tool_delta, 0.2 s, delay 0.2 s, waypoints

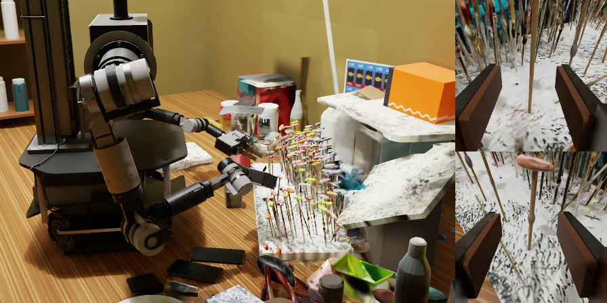R 144 758 1753, 51 50 70, 81 -1 -59, 34. L 117 772 2055, 76 28 -58, -61 0 -80, 33. Camera 930, 0 34 94, 100 0 0

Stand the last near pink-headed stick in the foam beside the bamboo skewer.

done
